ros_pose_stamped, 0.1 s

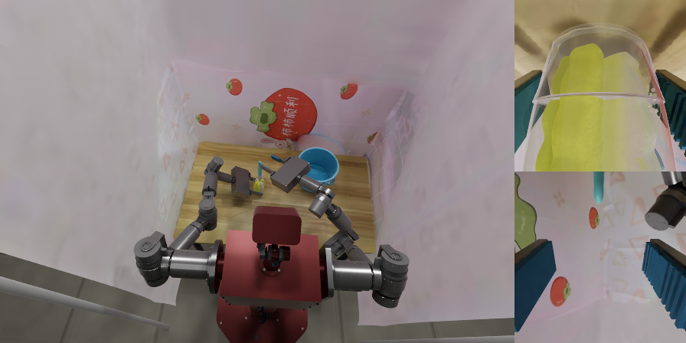R 457 17 338, 61 72 -33, -77 64 -1, 59. L 490 56 28, 10 -79 -61, 99 13 0, 67. Camera -157 31 1303, 51 3 -86, 6 -100 0
right_pose: {position: {x: 0.4572, y: 0.0173, z: 0.3383}, orientation: {x: -0.349, y: 0.738, z: 0.242, w: 0.524}}
right_gripper: {position: 0.0592}
left_pose: {position: {x: 0.4904, y: 0.0558, z: 0.0283}, orientation: {x: 0.592, y: 0.674, z: -0.292, w: 0.332}}
left_gripper: {position: 0.0673}

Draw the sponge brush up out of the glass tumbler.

right_pose: {position: {x: 0.4379, y: -0.0072, z: 0.3076}, orientation: {x: -0.348, y: 0.741, z: 0.242, w: 0.520}}
right_gripper: {position: 0.0583}
left_pose: {position: {x: 0.4904, y: 0.0557, z: 0.0283}, orientation: {x: 0.592, y: 0.674, z: -0.291, w: 0.332}}
left_gripper: {position: 0.0514}
